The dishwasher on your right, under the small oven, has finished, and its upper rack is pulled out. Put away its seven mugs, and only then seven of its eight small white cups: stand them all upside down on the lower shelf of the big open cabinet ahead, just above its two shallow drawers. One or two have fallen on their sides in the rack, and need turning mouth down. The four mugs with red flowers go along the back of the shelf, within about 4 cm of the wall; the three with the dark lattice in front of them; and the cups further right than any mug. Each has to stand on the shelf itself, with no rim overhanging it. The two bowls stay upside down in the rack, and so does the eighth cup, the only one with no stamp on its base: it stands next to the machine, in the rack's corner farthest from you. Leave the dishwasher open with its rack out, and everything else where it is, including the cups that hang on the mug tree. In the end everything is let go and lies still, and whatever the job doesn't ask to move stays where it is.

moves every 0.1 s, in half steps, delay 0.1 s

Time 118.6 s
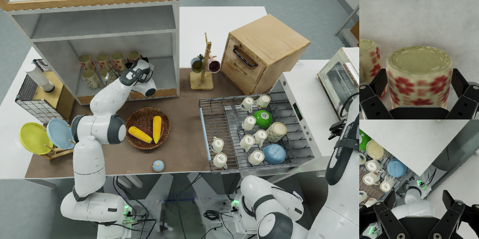C561 R647668312500600499571499430088e578652235 L422729496460510591591500541088e416677335

L499510496
L499510496
L499510496
L499510496
L499508496
L499506496
L501498488
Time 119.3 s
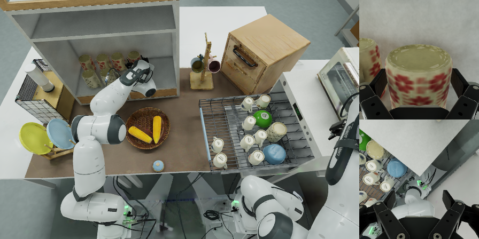C561 R647668312500600499571499430088e578652235 L422730496460511591591500541088e416677335

L505492481
L509484473
L512478464
L515468452
L517464444
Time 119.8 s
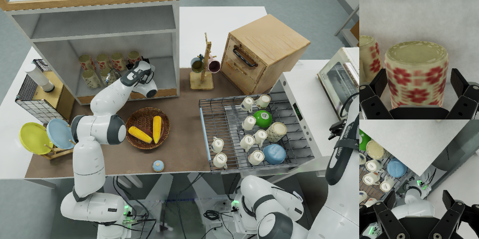C561 R647668312500600499571499430088e578652235 L424730494460511591591500541088e417675334

L522456425
L528450410
L538436384501500498500
L548426362
L565418347498504499500
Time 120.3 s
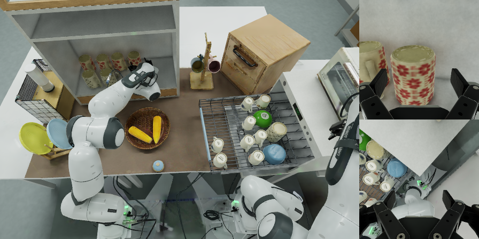C561 R647668312500600499571499430088e578652235 L431724483460511591592501540088e418666326

L577414338498506499500
L594418338493514502500
L605422341491518504500
L613430350486528505500
L622438358483536504500
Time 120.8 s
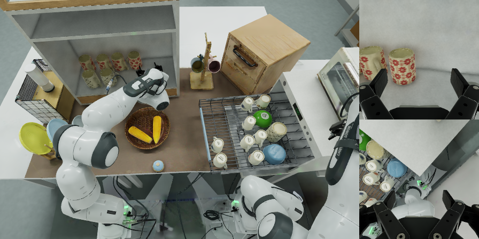C561 R647668312500600499571499430088e578652235 L452710459469514594595503531088e420651306

L626444365480542505500
L626446372478544507500
L634452376478546507500
L637456379478548507500
L642462382478548505500
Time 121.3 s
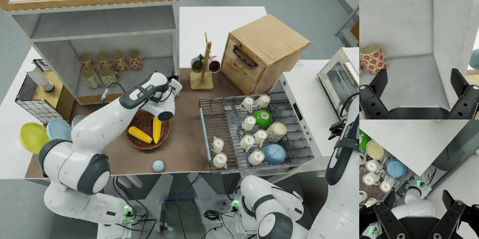C561 R647668312500600499571499430088e578652235 L480701436495526596600509502088e420643288

L644468384478548505500
L647474387478548505500
L649478390478550507500
L648482394478550507500
L644486399480548505500
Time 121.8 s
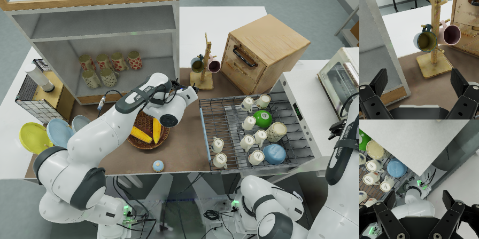C561 R647668312500600499571499430088e578652235 L510696414524541588594511469088e420642280

L636490405483546504500
L630496412483544504500
L624502419483542504500
L621506426483540502500
L624508427485540502500
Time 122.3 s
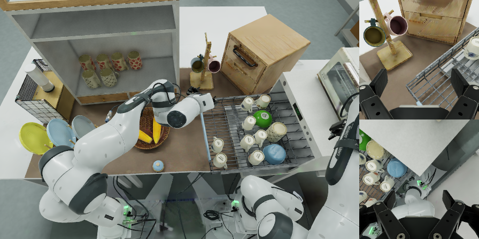C561 R647668312500600499571499430088e578652235 L536696395544554572581509443088e423642280

L631510427485540500500
L647510420485538500500
L660510418488536499500
L670514420488530499500
L675518424490524499500
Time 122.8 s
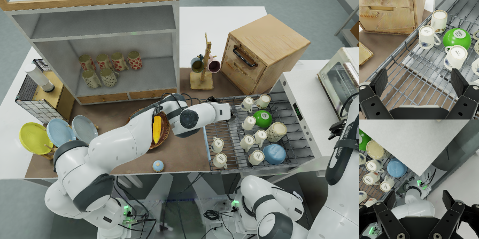C561 R647668312500600499571499430088e578652235 L560701377558562553564504424088e429644284

L678522428492516500500
L681526433494510498500
L681532442
L680536450499496496500
L672540466500494494500
